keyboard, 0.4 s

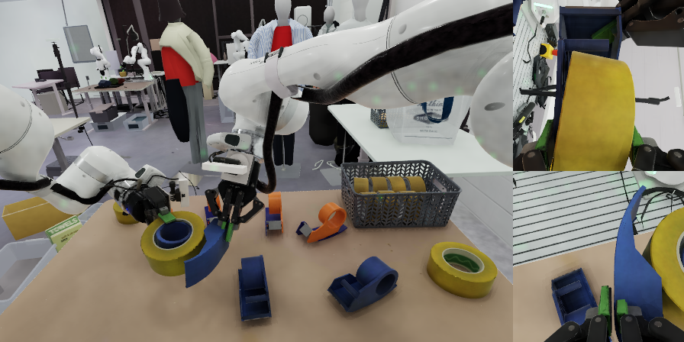R -90 377 464, -29 76 -59, -95 -17 25, 4. L -210 381 481, 67 8 -73, 13 -99 1, 60. Camera 569, -3 45 89, 100 7 0

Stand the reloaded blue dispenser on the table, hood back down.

R> a3 r1 s4 k1 e8 x4 L> d1 s9 i1 q6 x41
